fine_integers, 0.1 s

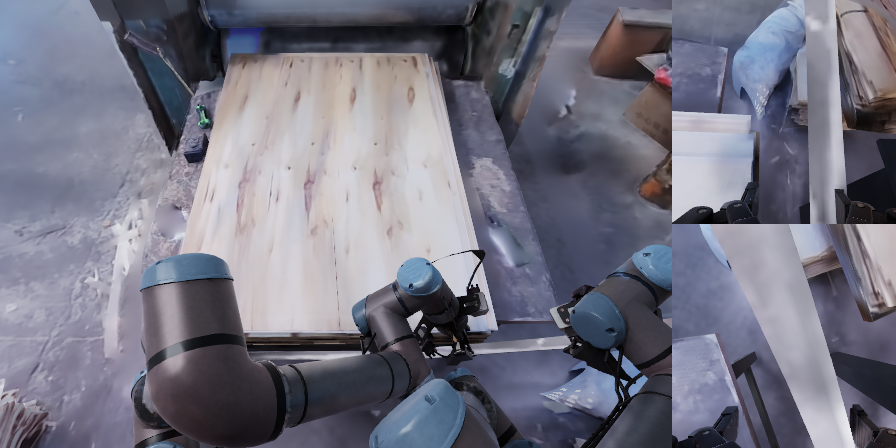R 268 -508 189, -2 0 -100, -94 35 2, 88. L 270 -303 121, -17 -52 -84, -99 6 16, 60. Camera 8 6 1016, 56 1 -83, -1 -100 -1
26782,-50833,18925,17867,-25666,-203,8760,27025,-30316,12140,18265,-18655,3574,6008

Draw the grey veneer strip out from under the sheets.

26752,-50818,20962,21809,-22617,-74,8760,27013,-30311,12134,18237,-18665,3552,1981
